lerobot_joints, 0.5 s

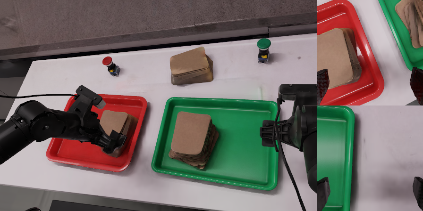R joints -3 71 -41 0 44 1, 257 -300 130, 35 -1 -93, -4 -100 0, 100. L joints -30 75 -52 0 49 -2, 250 149 159, 32 -15 -94, -47 -88 -2, 99. Camera 10 -212 716, 46 34 -82, 14 -94 -31
{"right_j1.pos": -2.9, "right_j2.pos": 71.0, "right_j3.pos": -41.4, "right_j4.pos": -0.3, "right_j5.pos": 44.2, "right_j6.pos": 1.2, "right_grip.pos": 100, "left_j1.pos": -30.4, "left_j2.pos": 75.4, "left_j3.pos": -52.1, "left_j4.pos": 0.2, "left_j5.pos": 48.9, "left_j6.pos": -2.0, "left_grip.pos": 100}

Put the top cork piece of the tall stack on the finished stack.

{"right_j1.pos": -2.9, "right_j2.pos": 71.0, "right_j3.pos": -41.4, "right_j4.pos": -0.3, "right_j5.pos": 44.2, "right_j6.pos": 1.2, "right_grip.pos": 100, "left_j1.pos": -28.0, "left_j2.pos": 76.3, "left_j3.pos": -51.5, "left_j4.pos": -2.5, "left_j5.pos": 47.6, "left_j6.pos": 2.1, "left_grip.pos": 100}
